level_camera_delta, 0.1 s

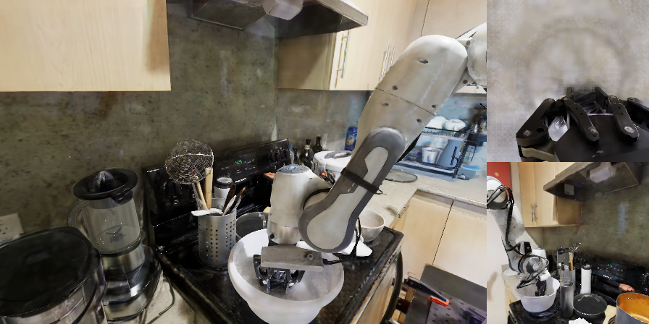R 107 526 529, 0 100 0, -100 0 3, 40. Camera 548, 1 31 95, 100 -3 0

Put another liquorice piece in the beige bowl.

R501458489500500500461
